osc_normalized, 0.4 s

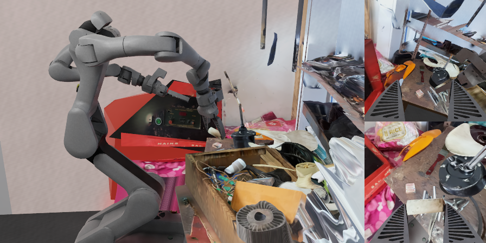R 510 118 119, 26 27 -93, 72 -70 -1, 91. L 357 246 241, 93 -3 -36, 10 -94 32, 119. Camera 548 -1765 858, -10 93 -34, 99 11 0

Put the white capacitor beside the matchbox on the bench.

[0.138, 0.615, -0.270, 0.158, -0.163, 0.212, -0.44, 0.000, 0.000, 0.000, 0.000, 0.000, 0.000, -0.98]
